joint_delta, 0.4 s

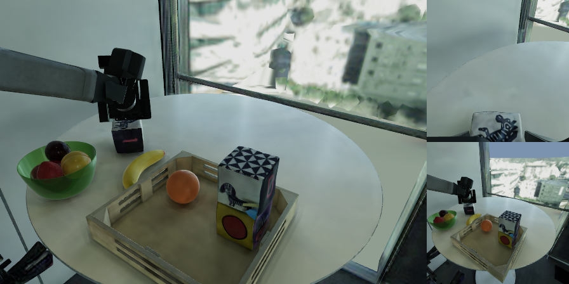R joints 8 139 115 -8 -37 -20, 610 179 96, 58 69 -43, 76 -65 -2, 74. Camera 152 -406 433, 73 48 -50, 56 -83 2

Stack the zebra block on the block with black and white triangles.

R500505482523500500499
